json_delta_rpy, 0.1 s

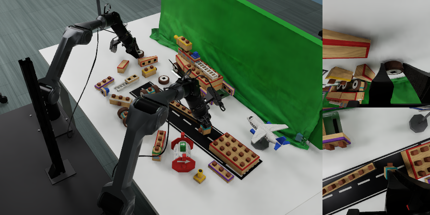R 468 -139 58, 36 -10 -93, -21 -98 3, 13. L 524 489 18, 42 -26 -87, 52 85 0, 51. Camera -192 -832 994, 41 62 -67, 84 -55 0

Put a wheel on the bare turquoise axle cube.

{"right": {"position": {"x": -13.1, "y": 9.3, "z": 14.1}, "rotation": {"roll": -0.6, "pitch": -1.6, "yaw": 7.7}, "grip": 0.00}, "left": {"position": {"x": 3.2, "y": -22.3, "z": 13.5}, "rotation": {"roll": 3.1, "pitch": -2.4, "yaw": -7.5}, "grip": 0.09}}
